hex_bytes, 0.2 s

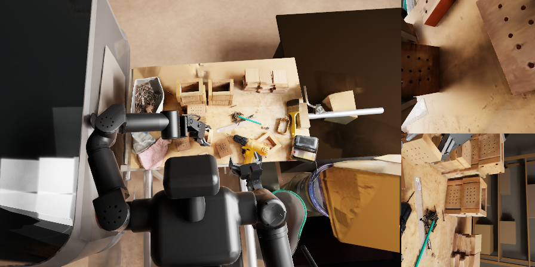R 181 1118 258, -21 29 93, 98 3 22, 107. L 30 1206 356, 55 83 -11, 19 0 98, 66. Camera 1258, -1 95 30, 100 1 0

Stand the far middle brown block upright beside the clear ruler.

8008008008008008000478048057F7800800800B6A
